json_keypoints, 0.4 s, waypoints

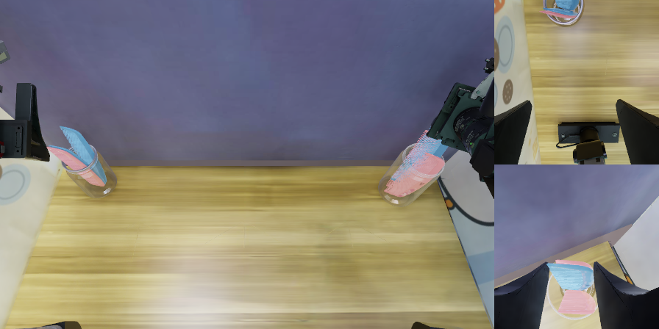R 385 -388 246, 82 -31 -48, -38 -92 -4, 45. L 270 356 321, 48 0 -88, 0 -100 0, 87. Camera 1 3 717, 53 0 -85, 0 -100 0
{"right": {"points": [286.6, -350.6, 303.4, 397.3, -358.3, 247.4, 372.7, -418.4, 244.7]}, "left": {"points": [212.6, 356.1, 426.1, 270.5, 302.2, 321.2, 270.5, 409.2, 320.8]}}

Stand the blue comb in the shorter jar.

{"right": {"points": [285.2, -347.8, 337.3, 394.5, -362.5, 282.9, 373.6, -412.1, 281.0]}}
